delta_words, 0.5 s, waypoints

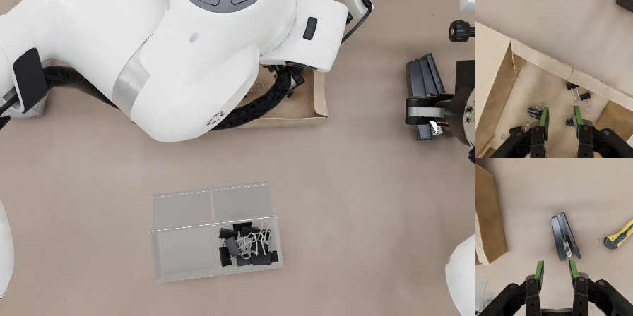R 248 675 79, 0 99 17, 100 0 0, 36. L 50 736 158, 16 99 4, 52 -5 -85, 39. Camera 805, 1 100 3, 100 -1 0

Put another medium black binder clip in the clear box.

R down 1 tipaway 0 close 1 L right 34 down 10 near 6 tipnear 2 cw 21 tipright 2
